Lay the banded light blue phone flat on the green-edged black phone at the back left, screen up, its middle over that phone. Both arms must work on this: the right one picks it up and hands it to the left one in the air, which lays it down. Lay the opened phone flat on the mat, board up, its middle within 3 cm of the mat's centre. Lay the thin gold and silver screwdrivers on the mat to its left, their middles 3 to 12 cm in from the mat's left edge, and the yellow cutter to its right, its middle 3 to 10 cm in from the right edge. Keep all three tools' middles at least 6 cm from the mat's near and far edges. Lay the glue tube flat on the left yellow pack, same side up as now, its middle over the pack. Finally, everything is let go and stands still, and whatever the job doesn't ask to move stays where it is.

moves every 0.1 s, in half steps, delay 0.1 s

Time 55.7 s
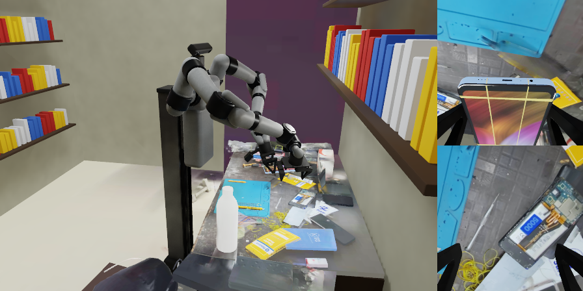C520 R579653564499595530600499509089e502562527 L567659603532595494498507600076e551565685

R526518505498540501500 L544492538493460503490
R524518505499538503500 L544492538491458504490
R529516508500538500500 L544494538491458504490
R529516503498540501500 L542494539492460501490
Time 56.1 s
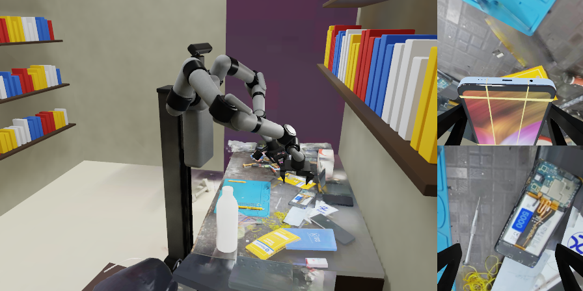C520 R584657564506596528598500481089e505566529 L577658611531595498469512594076e549565690

R526518500499540503500 L544494538494460500490
R525516503499538503500 L542494539494460500490
R525516503499536503500 L546494538491460499490
R517514506501526502500 L545496542493458499490
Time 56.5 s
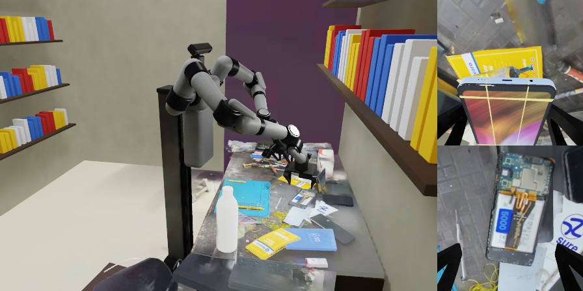C520 R590660562512597523589500454089e508570531 L585656618532595501445517582076e548566692

R509510507501518502500e508524510 L547498546495458498490
R504506505501510502500 L545498542493460499490
R502504504 L544496540492458497490
R500500504 L545496542494458496490
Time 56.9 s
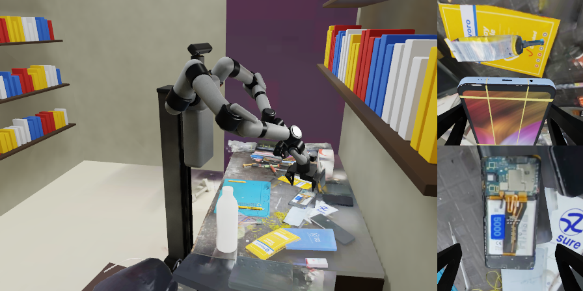C520 R592662563513597522583502444089e510574533 L595655627532594505424523561076e547567694

L543498543495460498490
L544500538495462498490
L541502533496466495490
L525502518497478497490
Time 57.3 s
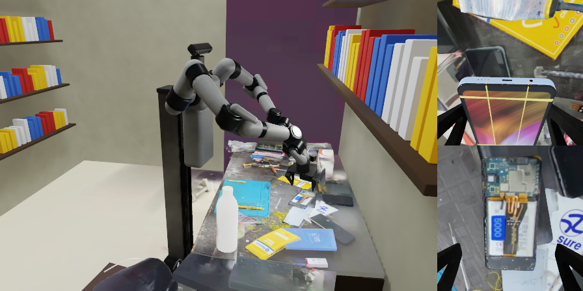C520 R592662563513597522583502444089e510574533 L605655636533594511411527537076e547570694

L517510500498488501490
L520514496498492501490
L521514498498492501490
L514512498
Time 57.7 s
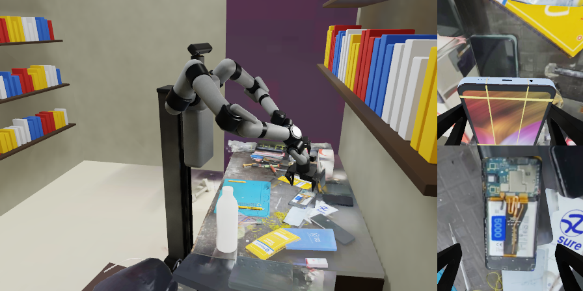C520 R592662563513597522583502444089e510574533 L610657638533593514409529529076e548573693

L510510494498496501490
L506504493
L507504491
L510504492
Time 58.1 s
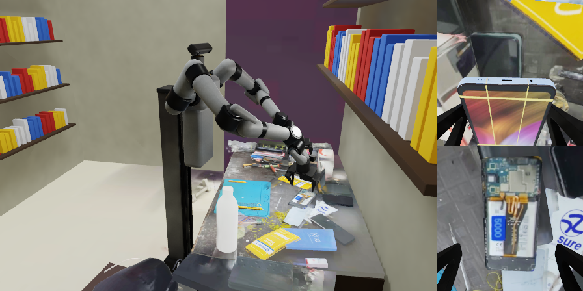C520 R592662563513597522583501444089e510574533 L612659638533593514408528527076e549575691

L511508491
L508508488
L504504490
L503498492
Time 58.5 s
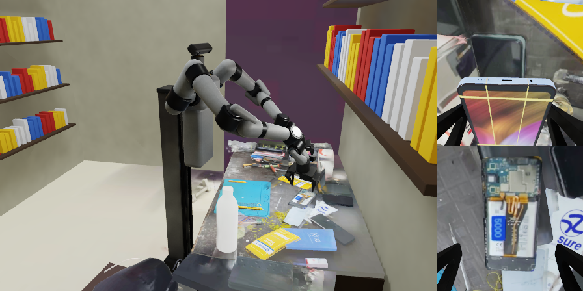C520 R592662563513597522583501444089e510574533 L613661638532594515408528526076e549577690

L503496492
L504496494
L500498496
hold
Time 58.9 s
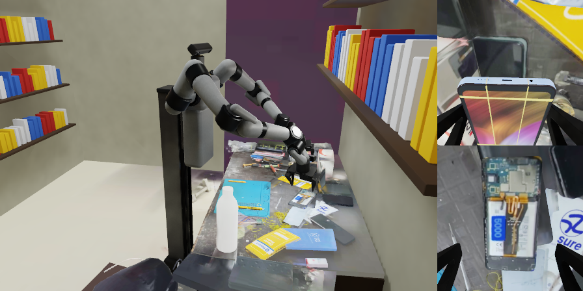C520 R592662563513597522583501444089e510575533 L614661638532594514408528526076e550577690

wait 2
R503512503 L503504497
R509524505 L506512498
R510540509 L509528496
R511542511 L510536494
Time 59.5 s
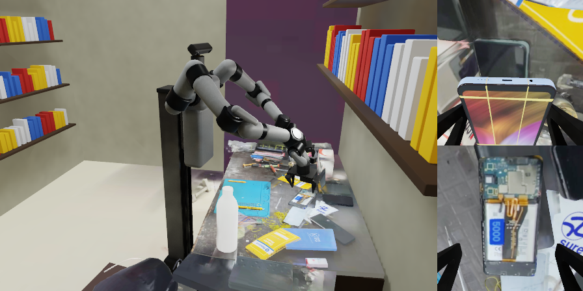C520 R592665563513597521582501443089e511577535 L615663637532594514408528526076e550579689

R509534511 L509530494
R506524510 L506524493
R507516506499502498500 L507520497
R506512504 L508518499
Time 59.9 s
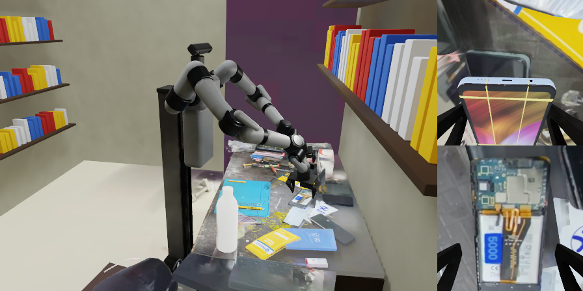C520 R594672565513597521582501443089e513581538 L616670636532594514407527526076e550583686

R503512503 L505516496
R503506501 L503510497
R502508499 L501508497
R505510502 L504508500
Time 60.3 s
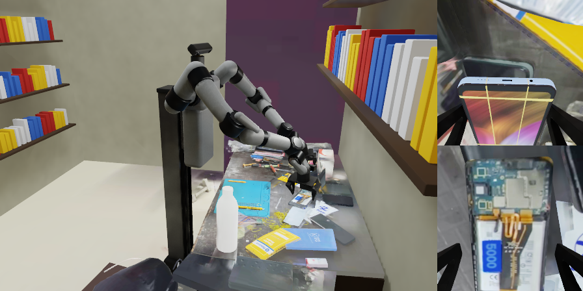C520 R594674566514597521582501443089e514583539 L617673636532594514407528526076e550585685

R503512503 L504508500
R503508503 L503506501
R503506501 L500504500
R504502500
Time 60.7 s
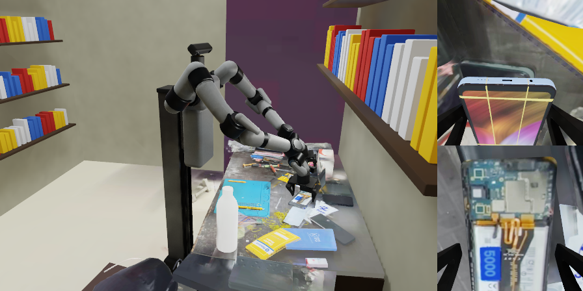C520 R594677566514597521582501443089e514584541 L617675636532594514407528526076e550587684

hold
hold
L502496499
hold
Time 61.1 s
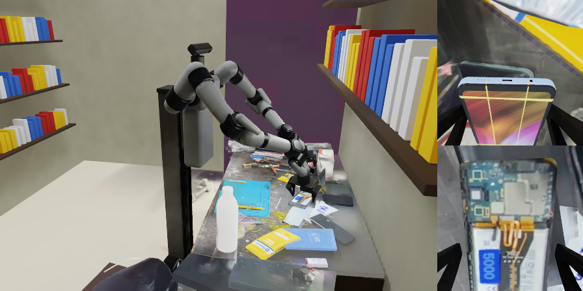C520 R595677566514597521582501443089e515584541 L617675636532594514408528526076e550587684

hold
hold
hold
R500496500500500500460 L500498500500500500514
R500496500500500500460 L500498500500500500512
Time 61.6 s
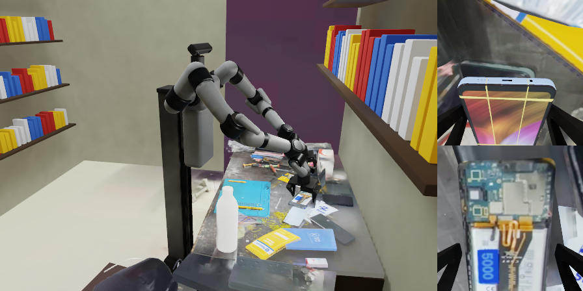C520 R595677566514597521582501443075e515584541 L618675636532594514408528526076e550587684

R500498500500500500460 L500498500500500500511
R500498500500500500460
R500498500500500500460
R500496500500500500460
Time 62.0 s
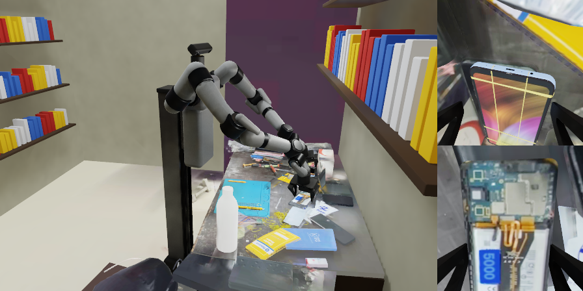C520 R595677566514597521582501443074e515584541 L618674636533593514408529526086e550587684

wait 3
R499488498 L497488499
R499476498 L496476500
R490454502500496500490 L484448504
R481440497 L479424511
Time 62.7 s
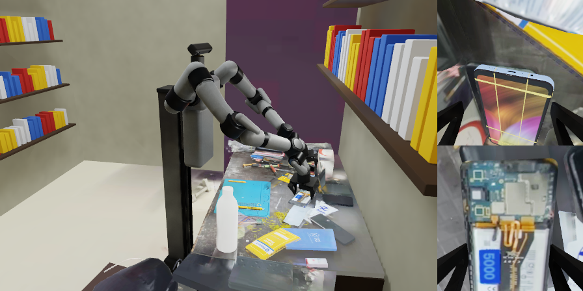C520 R595674568514596522582501443074e514583540 L617672634533594512408529527086e550586685

R457454496497492499490 L468434500497498503500
R434478501498488501490 L462454485493500505500
R430494498499488503490 L458472482494500507500
R431500496499490503490 L461486468493500509500
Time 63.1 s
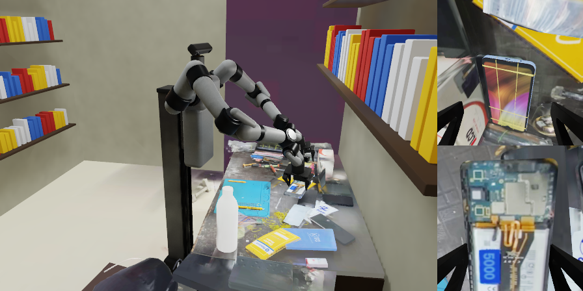C520 R587667571513596524586501450074e509577533 L610661631532594508408529527086e550579689

R433496499497488499490 L468492453489500511500
R429496505497486499490 L466496438485502510500
R447500502498490501490 L469498450489502509500
R448498500500492500490 L470502454491500510500
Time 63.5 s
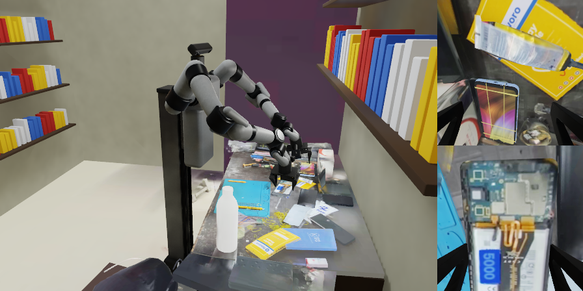C520 R573667572510597524591501458074e502575527 L604660622526597501407525527086e550580688

R439496505499488498490 L465504447490500513500
R428494510500486500490 L459504432486504514500
R445500503498490501490 L470502452489502511500
R451498501497492499490 L467502451489502511500
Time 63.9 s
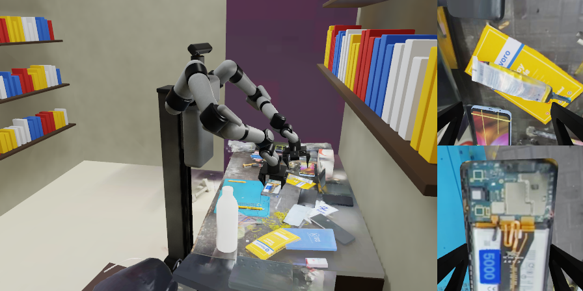C520 R560668575507596525594502465074e496572524 L599661612520598494406521526086e551584684

R441496504499488498490e465488482 L463504442487504512500
R431494511499484498490e460484482 L456504429485504515500
R442502502499490503490 L467502451490502513500
R441508504501492502490 L470502452489504511500
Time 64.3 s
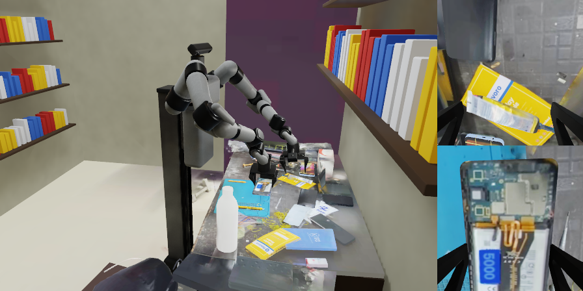C520 R549667577506597525596501473074e490570521 L593662600513598485405516527086e551589681

R444504506500490500490 L466502443487504512500
R439502510500488500490 L459506432486506514500
R450504505500492500490 L467504451490504513500
R475510502499496498490 L470502452490504513500
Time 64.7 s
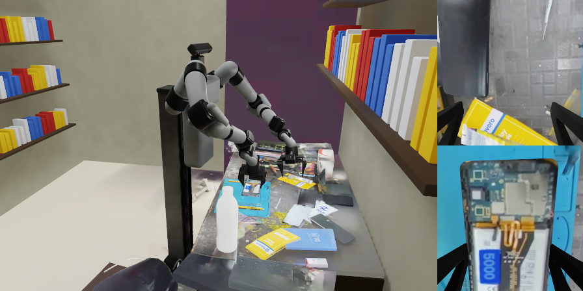C520 R538669579503596526598502480074e486568519 L587662589506597477405512529086e551593676

R482520499499496498490 L467504445490504513500
R479528502500494500490 L458504433486506514500
R479524502 L466502449490506513500
R486520503 L472504458491506510500
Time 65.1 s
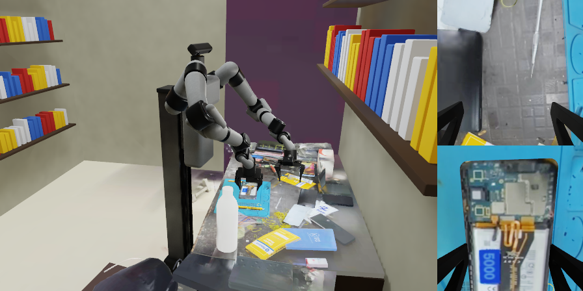C520 R535673578504597525598501482074e485569519 L581663578498595469405508531086e551598670

R500514504 L474502459491504510500
R500512504 L472502458491504510500
R497512503 L477502464493504509500
R498508505 L482502473495504509500
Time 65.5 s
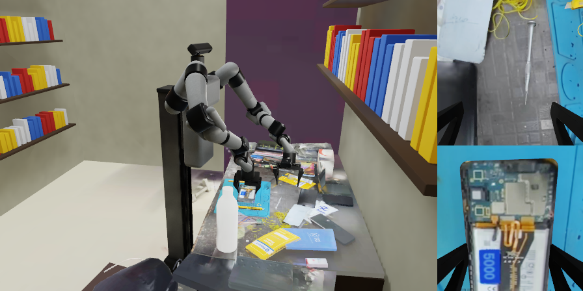C520 R534676578503597525598501482074e485571520 L577663570492593464406505533086e550601666

R500506504 L484500481496502506500
R500504504 L485500485498502505500
R499502503 L488500486498502505500
R497502503 L488500486498502505500
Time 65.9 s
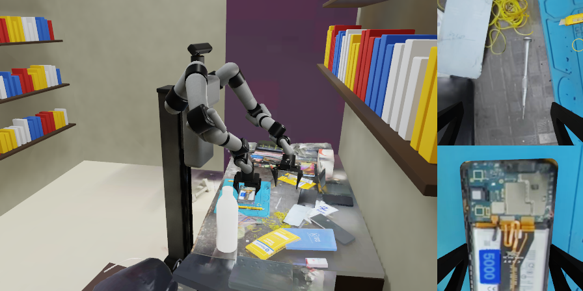C520 R533677578503597525598501482074e485572520 L575663565489592462406503535086e550602664

R499502503 L488500487496502506500
L488502487496502506500
R500500504 L490502491
R498500505 L490502496
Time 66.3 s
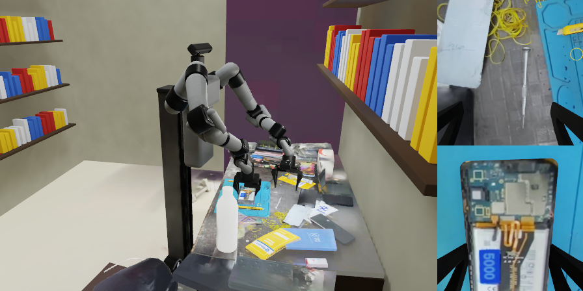C520 R533678578503597525598501482074e485573520 L573664563487591460407502536086e549603662

R500500504 L493500499
L494500502
L494502502
L494502502
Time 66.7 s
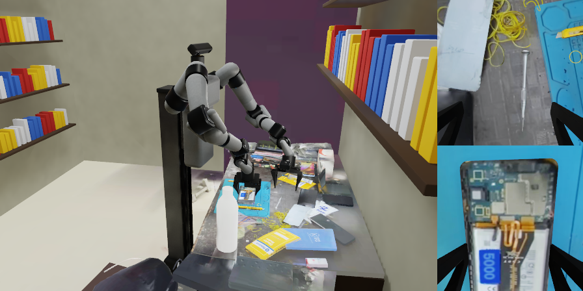C520 R534678579503597526599501483074e486573520 L573663562487590460407502536086e549604662

L494502502
L496500502
hold
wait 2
R498498501500500500518 L498498501500500500460
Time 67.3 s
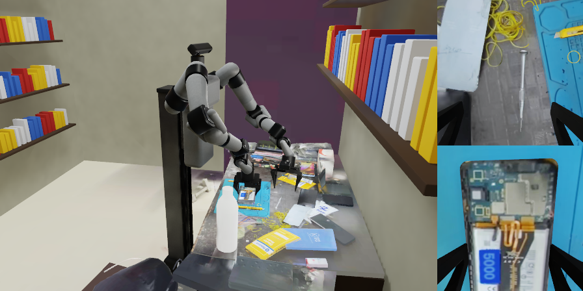C520 R534678579503597526599501483074e486573520 L573664562486590460407501536086e549604662

R498498501500500500518 L500498500500500500460
R499498498500500500516 L500498500500500500462
L500498500500500500483
hold
